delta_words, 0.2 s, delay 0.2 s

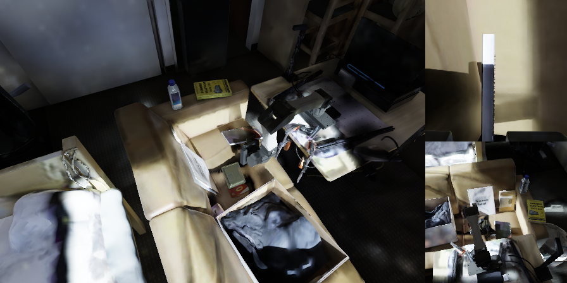R 209 1093 803, -56 33 76, -4 -93 37, 8. Camera 877, 0 81 59, 100 0 0

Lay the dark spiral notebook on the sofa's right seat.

R right 44 down 18 near 25 tipaway 6 ccw 2 tipleft 6 close 8
